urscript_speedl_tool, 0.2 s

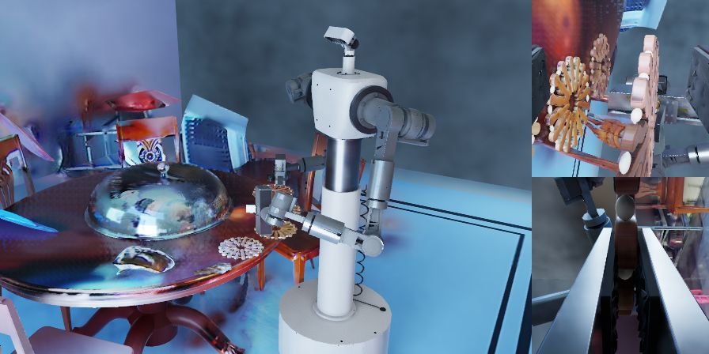R 59 725 1878, -3 1 -100, -1 100 1, 6. L -33 727 1698, -20 22 96, -1 -98 22, 57. Camera 882, 0 34 94, 100 0 0

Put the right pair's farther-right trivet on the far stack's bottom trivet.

speedl(in_tool([0.000, 0.000, 0.000, 0.00, 0.00, 0.00]), a=5) # right
rq_move(255) # right
speedl(in_tool([-0.064, 0.001, 0.026, -0.16, -0.12, 0.03]), a=5) # left
rq_move(103) # left
